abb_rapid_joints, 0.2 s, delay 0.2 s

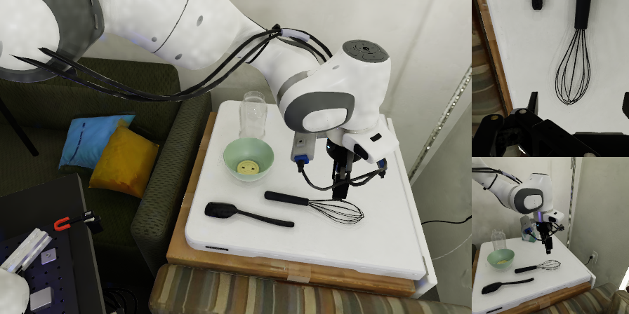R joints 12 49 -22 -84 21 136 23, 745 -68 158, 11 -3 -99, 64 77 5, 88. Camera 343 -363 739, 29 60 -74, 90 -43 0
MoveAbsJ [12.4,48.6,-21.7,-83.8,21.1,135.9,23.5], vmax, fine, tool0;
g_MoveTo 87.5;

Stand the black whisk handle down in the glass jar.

MoveAbsJ [9.3,52.5,-20.3,-77.7,23.3,134.6,24.6], vmax, fine, tool0;
g_MoveTo 87.6;
